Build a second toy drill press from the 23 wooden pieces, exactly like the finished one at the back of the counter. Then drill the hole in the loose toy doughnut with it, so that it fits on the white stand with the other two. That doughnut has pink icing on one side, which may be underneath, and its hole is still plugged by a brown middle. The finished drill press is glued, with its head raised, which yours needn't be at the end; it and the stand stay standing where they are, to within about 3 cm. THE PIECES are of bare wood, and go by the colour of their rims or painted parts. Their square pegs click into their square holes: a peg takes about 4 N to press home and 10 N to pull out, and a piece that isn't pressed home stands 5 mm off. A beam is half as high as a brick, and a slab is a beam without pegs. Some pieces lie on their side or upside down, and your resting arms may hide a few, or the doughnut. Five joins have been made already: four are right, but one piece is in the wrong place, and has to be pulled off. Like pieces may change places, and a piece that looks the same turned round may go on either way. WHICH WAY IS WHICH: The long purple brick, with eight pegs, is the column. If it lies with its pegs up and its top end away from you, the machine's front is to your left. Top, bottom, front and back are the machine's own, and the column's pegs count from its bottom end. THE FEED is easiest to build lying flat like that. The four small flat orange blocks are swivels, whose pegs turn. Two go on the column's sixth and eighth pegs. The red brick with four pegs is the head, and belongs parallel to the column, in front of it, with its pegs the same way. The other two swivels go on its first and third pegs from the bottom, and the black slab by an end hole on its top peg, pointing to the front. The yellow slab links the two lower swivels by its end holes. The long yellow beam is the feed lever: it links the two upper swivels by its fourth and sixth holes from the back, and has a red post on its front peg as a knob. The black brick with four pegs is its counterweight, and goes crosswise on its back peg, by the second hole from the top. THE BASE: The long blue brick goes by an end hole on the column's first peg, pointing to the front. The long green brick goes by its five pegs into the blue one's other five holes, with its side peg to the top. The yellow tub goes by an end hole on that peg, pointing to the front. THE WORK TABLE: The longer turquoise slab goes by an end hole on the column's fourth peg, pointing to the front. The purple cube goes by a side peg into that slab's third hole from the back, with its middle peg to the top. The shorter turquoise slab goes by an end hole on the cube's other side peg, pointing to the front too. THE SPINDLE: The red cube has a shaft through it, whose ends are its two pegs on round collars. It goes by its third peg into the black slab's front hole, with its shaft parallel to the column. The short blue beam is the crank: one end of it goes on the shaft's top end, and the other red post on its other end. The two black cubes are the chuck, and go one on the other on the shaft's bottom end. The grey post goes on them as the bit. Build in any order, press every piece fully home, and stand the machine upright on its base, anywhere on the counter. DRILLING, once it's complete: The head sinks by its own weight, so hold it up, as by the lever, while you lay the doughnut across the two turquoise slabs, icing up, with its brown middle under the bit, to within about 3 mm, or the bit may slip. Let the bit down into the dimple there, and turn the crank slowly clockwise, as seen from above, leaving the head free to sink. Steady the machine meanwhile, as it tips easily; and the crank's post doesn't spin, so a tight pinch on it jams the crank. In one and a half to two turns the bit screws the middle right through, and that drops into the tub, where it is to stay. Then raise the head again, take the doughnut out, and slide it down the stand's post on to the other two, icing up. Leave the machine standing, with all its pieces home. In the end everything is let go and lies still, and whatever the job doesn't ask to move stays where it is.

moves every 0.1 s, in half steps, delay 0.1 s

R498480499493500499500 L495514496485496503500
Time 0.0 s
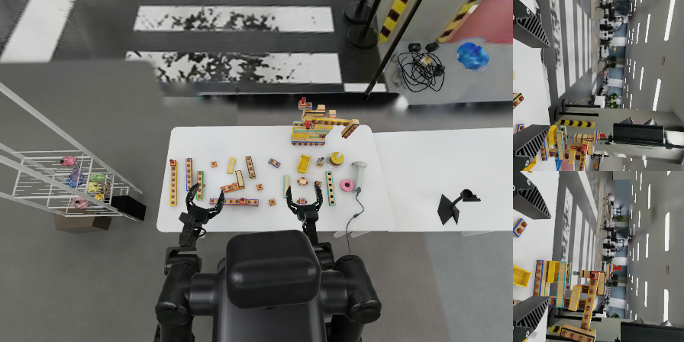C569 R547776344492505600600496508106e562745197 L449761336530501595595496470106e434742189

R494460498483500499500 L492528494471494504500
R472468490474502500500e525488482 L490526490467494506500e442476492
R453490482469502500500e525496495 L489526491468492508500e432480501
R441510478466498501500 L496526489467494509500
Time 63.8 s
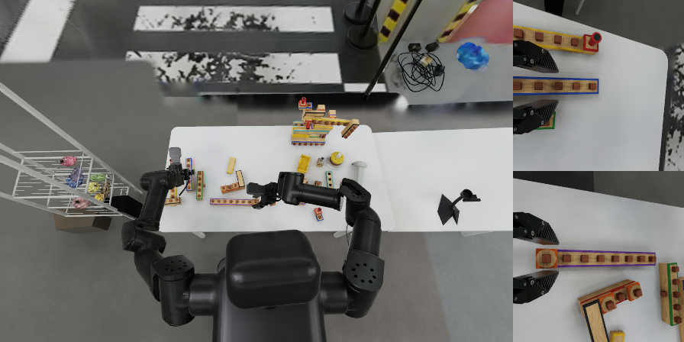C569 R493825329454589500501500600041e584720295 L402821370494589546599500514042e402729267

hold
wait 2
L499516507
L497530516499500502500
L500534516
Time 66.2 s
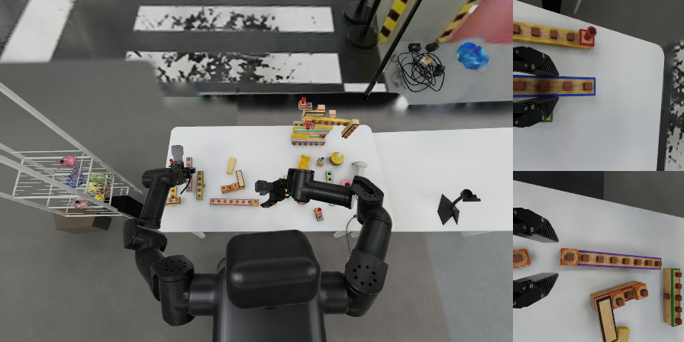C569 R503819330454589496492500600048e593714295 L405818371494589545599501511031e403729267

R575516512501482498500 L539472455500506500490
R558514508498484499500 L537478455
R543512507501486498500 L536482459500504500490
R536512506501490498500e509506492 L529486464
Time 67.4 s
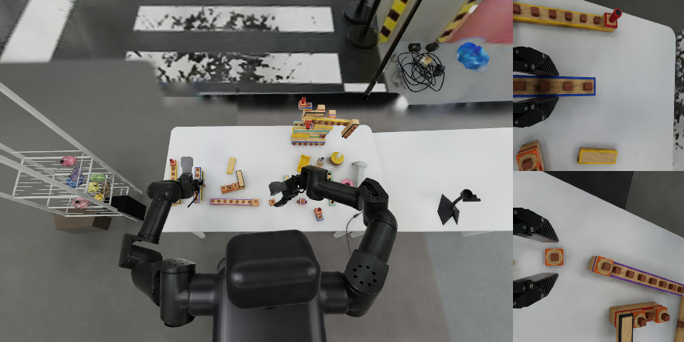C569 R518826332456589488473499596048e596714293 L418816356497589545600500506031e400735254

L502514501
L503516500
L503510500
hold
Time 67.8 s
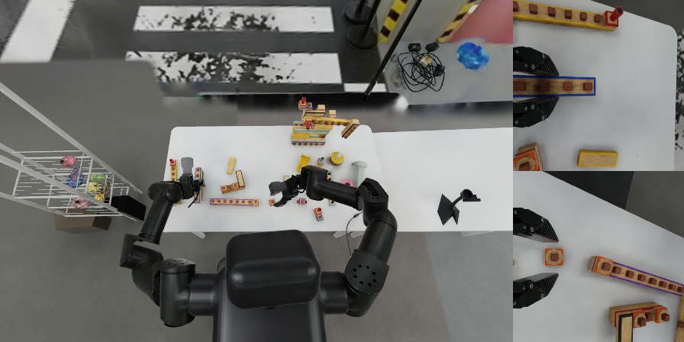C569 R518826332456589488473499596048e596714293 L418818356497589546600500506031e400735254

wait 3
L501500498
L500502497
L500504497
L500504500
L500504500
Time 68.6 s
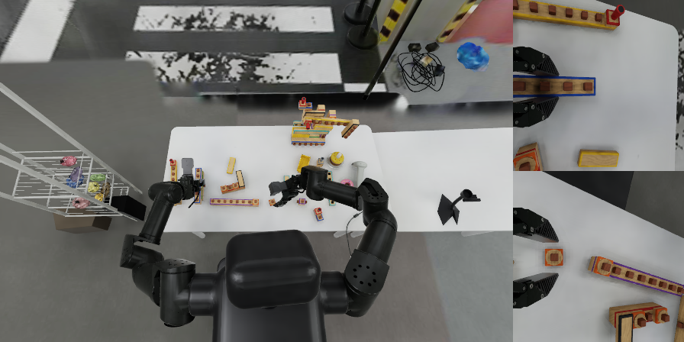C569 R518826332456589488473499596048e596714293 L418819356497589546600500506031e400735254

L500504500
L500502500
L500502500
L500504500
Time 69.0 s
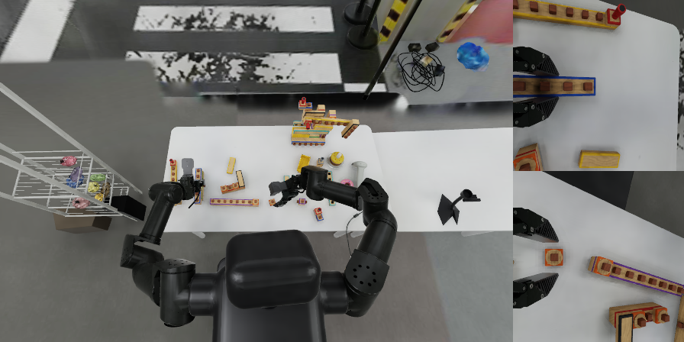C569 R518826332456589488473499596048e596714293 L418819356497589546600500506031e400735254

L500504500
L500504500
L502502501
L500502503
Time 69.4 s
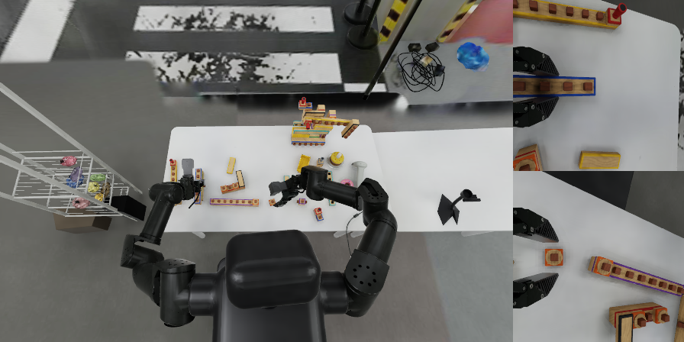C569 R518826332456589488473499596048e596714293 L418820356497589546600500506031e401735254

L500504503
hold
hold
hold
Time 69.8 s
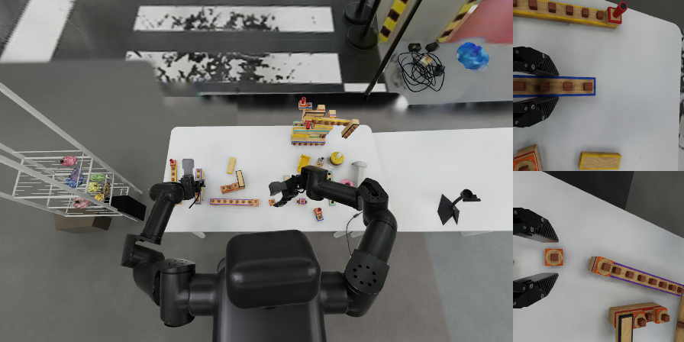C569 R518826332456589488473499596048e596714293 L418821356497589546600500506031e401736254

hold
L500502500
L500506497
L499508494499500502490
L499508492
L501508493
L501508493
L501508493
L501508493
L501508493
L501508493
L501508493
L501508493
L500504497
L502500501
L500502500500500500514
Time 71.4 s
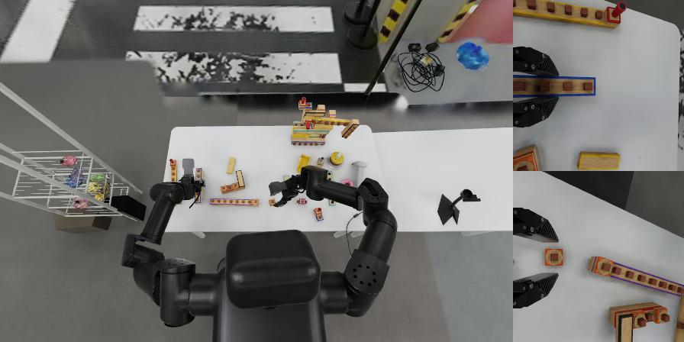C569 R518826332456589488473499596048e596714293 L418821356497589546600501506031e401736254

L500502497500500500513
L500502497500500500511
L500502497500500500506
L498502496
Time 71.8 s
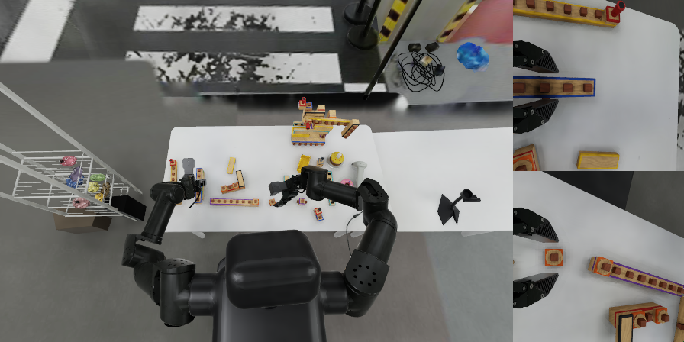C569 R518826332456589488473499596048e596714293 L418821357497589546600500506042e401736254

L498502496
hold
hold
L498480499
L500460500
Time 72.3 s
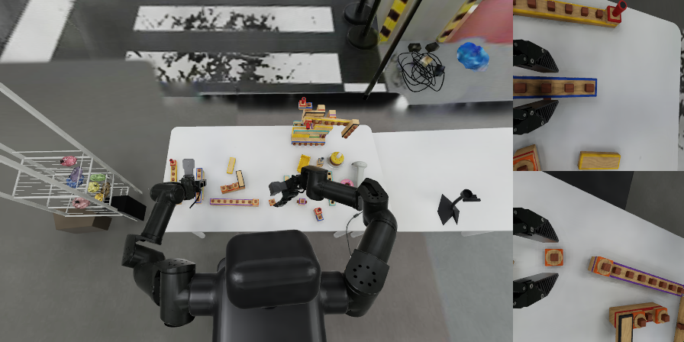C569 R518826332456589488473499596048e596714293 L419821356497589546600500506043e401736254

L495454506
L497460507
L497476507502500501474
L497490507502500501474
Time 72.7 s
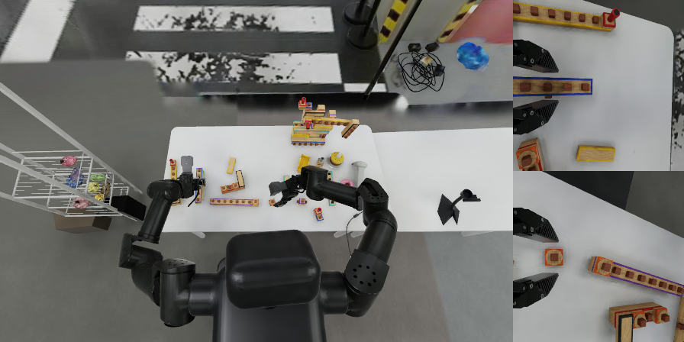C569 R518826332456589488473499596048e596714293 L419814356497589546600500506041e400734254

L496500502499500502480
L499504502500500500492
L500504500
L501504498
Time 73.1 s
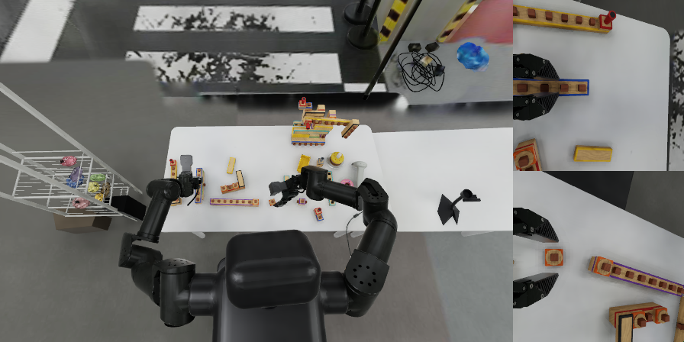C569 R518826332456589488473499596048e596714293 L418813357497589546600500506018e400734254

L500504497
L500504497
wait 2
L500506497
L500508497499500502500
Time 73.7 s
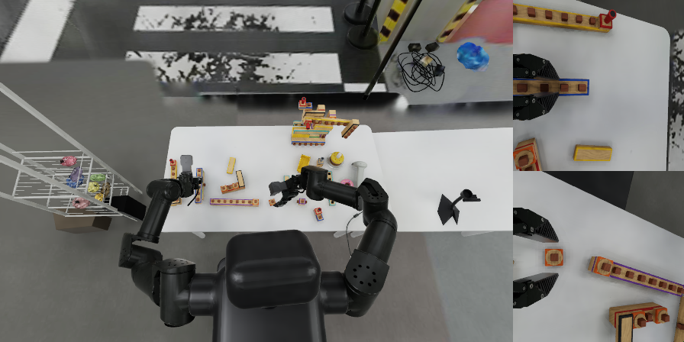C569 R518826332456589488473499596048e596714293 L418813357497589546600500506018e400734254

L499514494
L502516494497500500500
L503514493
L499516492
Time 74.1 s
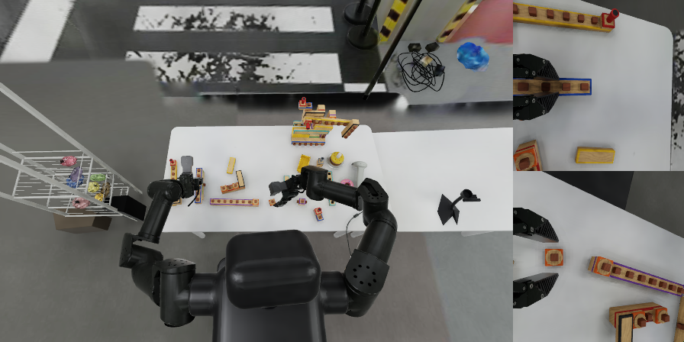C569 R518826332456589488473499596048e596714293 L418815357497589546600501506018e400735254

L502518488496500502500
L501522486
L501526483494500501500
L501530480493500499500
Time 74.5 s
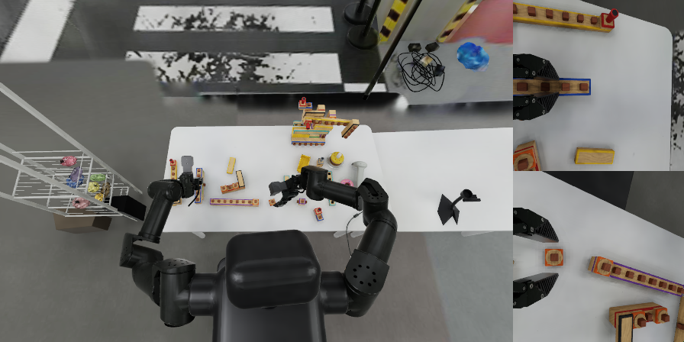C569 R518826332456589488473499596048e596714293 L418815357496589546600501506018e400735254

L501530477493500499500
L501528477493500502500
L500500500500500500500
L500500500
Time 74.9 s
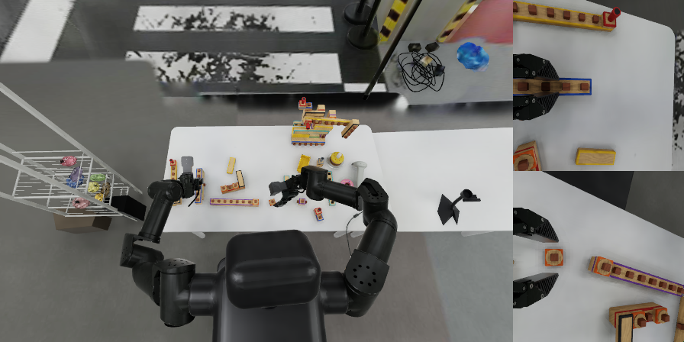C569 R518826332456589488473499596048e596714293 L418816357497589546600501506018e400735254

L501504496
L501500496
L499500494
L501502496
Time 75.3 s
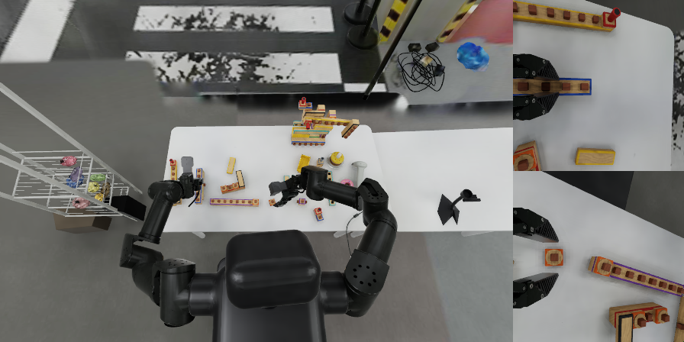C569 R518826332456589488473499596048e596714293 L418816356497589546600501506018e400735254

hold
hold
R496510499497498500500
R490522497
R488530496
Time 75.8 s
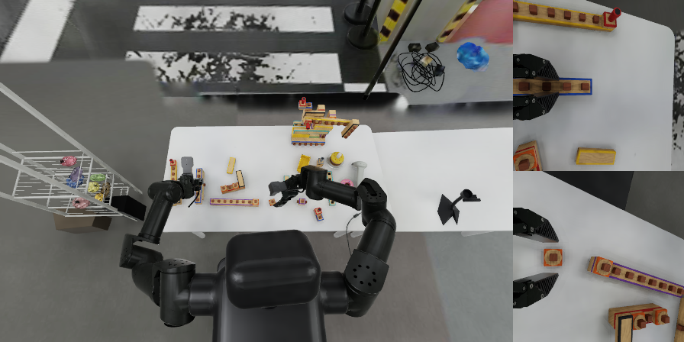C569 R517827332456589487472500596048e595715293 L418816356497589546600500506018e400735254

R487532494
R491522495
R494514498
R499506502500500500460
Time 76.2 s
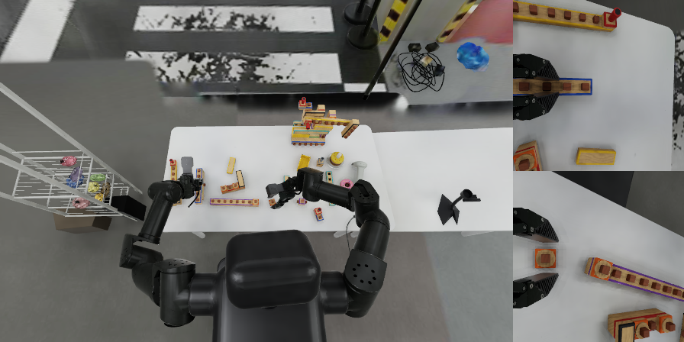C569 R515832330456589486472501596048e591718293 L418816356497589546600500506018e400735254

R499502502500500500460
R502500501500500500460
R502500501500500500470
R500500500500500500470
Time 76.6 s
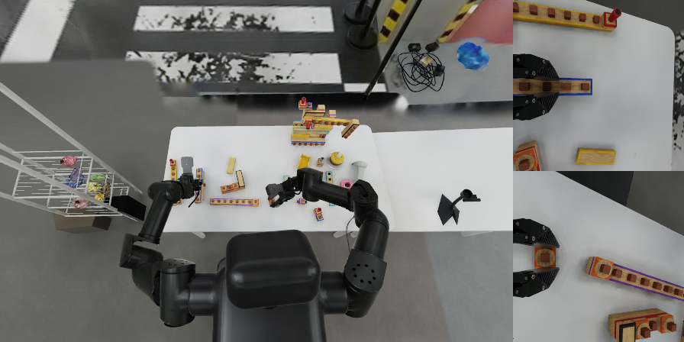C569 R514832331456589486472501596030e591718293 L418816356497589546600500506018e400735253

R500500500500500500470
R500480500 L501486486
R500460500 L503470471
R497442503502502501490 L503468456500502500532
R495434506502506501490 L500474446503500500531
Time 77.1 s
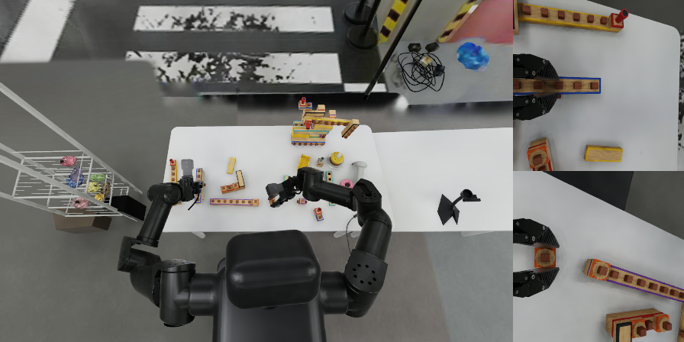C569 R515828330457589486472501596030e593716294 L419814350497590544600501506021e398735250

R492438506502506501490 L501484444502500501524
R469446506502508501490 L503486443502500501510
R449450502502512501490 L504484441
R446456500502510501490e491502505 L502488447
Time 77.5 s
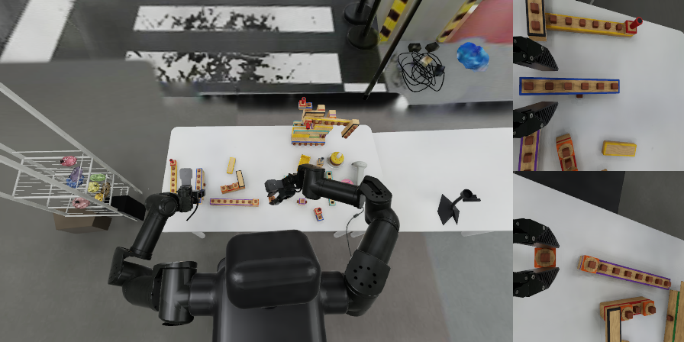C569 R512817330456589489478501598030e597711294 L419812338496590544600501506048e394733239

R439470499502510501490e478514505 L503492458
R429484499502512501490 L502492468
R428488493500510503490 L503492471
R431492496499510502490 L502500488
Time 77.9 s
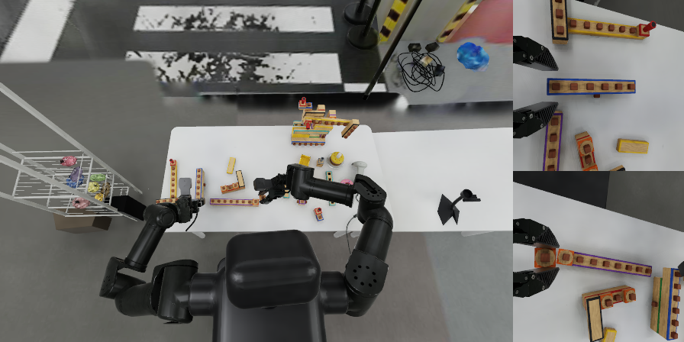C569 R499812330455589494486500599030e591713296 L420812328496590544600501506049e391731230

R430498497500512500490 L501508506
R432498498502512501490 L503508513
R438502496499510502490 L505502509
R447506498499510502490 L504494511
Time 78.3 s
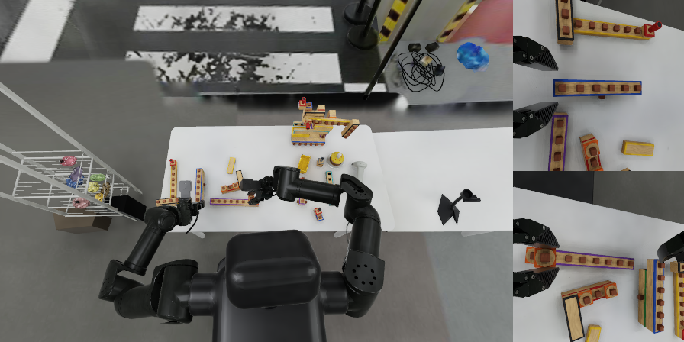C569 R486812330455589497494500600030e582717298 L419814326496590544600502506049e391731229

R454508499500508500490 L503492513
R473506499 L504492511
R484512500500504500490 L504494511
R492518504500506500490 L502494510
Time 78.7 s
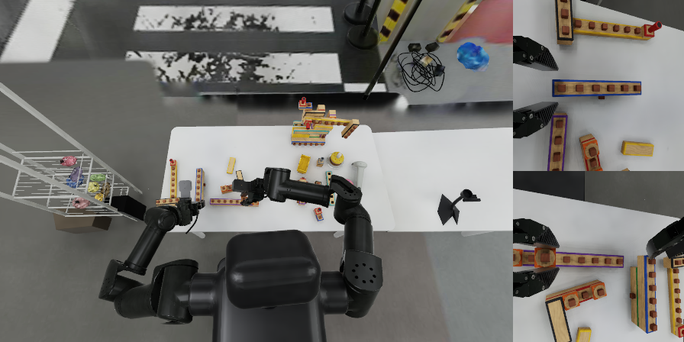C569 R478813329455589499498500600030e575720298 L419814326496590544600502506049e391731229

R492520501 L502494507
R492516501499504502490 L502496504
R496510502e495514491 L500498503
R497510500
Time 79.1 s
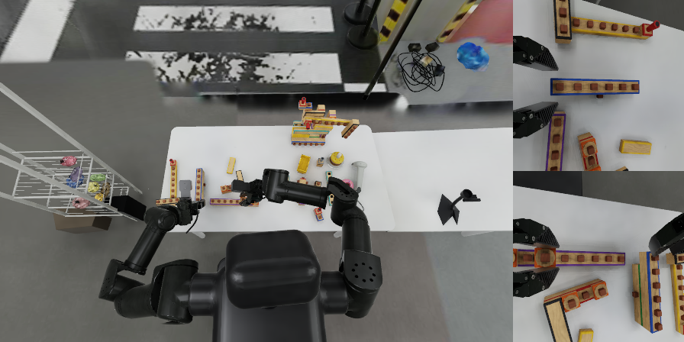C569 R477817330455589500501500600030e573722297 L420813327496589544600501506049e391731229

R498510499
R500514500
R500514500
R498508499
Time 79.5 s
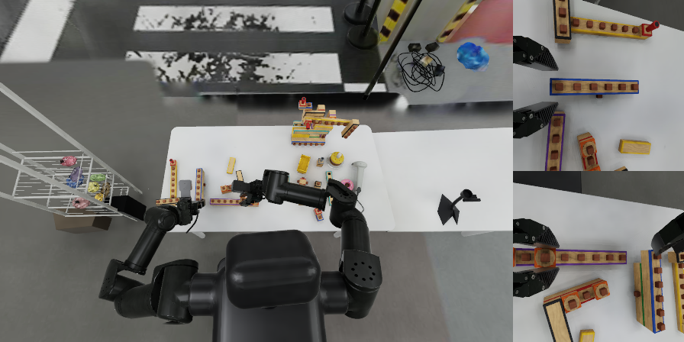C569 R477819330454589500502500600030e572724296 L420813327496589545600501506049e391731229

R498502499
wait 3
R503502500
R503506500503500500490
R501508498
